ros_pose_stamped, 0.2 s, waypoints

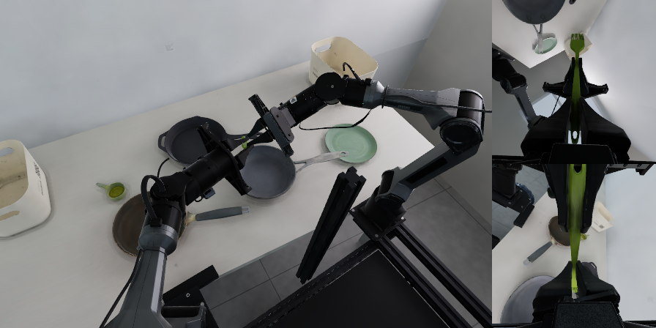R 248 -11 291, 28 75 -59, 82 14 56, 9. L 207 24 340, 33 -91 -24, 81 15 57, 14. Camera -170 255 873, 50 -31 -81, -52 -85 0
right_pose: {position: {x: 0.2484, y: -0.0113, z: 0.2908}, orientation: {x: -0.489, y: -0.747, z: -0.439, w: 0.101}}
right_gripper: {position: 0.0087}
left_pose: {position: {x: 0.2074, y: 0.0235, z: 0.3405}, orientation: {x: 0.627, y: 0.476, z: -0.181, w: 0.590}}
left_gripper: {position: 0.0136}

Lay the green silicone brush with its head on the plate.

right_pose: {position: {x: 0.2507, y: -0.0088, z: 0.2875}, orientation: {x: -0.489, y: -0.748, z: -0.438, w: 0.100}}
right_gripper: {position: 0.0000}
left_pose: {position: {x: 0.2057, y: 0.0229, z: 0.3408}, orientation: {x: 0.628, y: 0.474, z: -0.184, w: 0.589}}
left_gripper: {position: 0.0000}
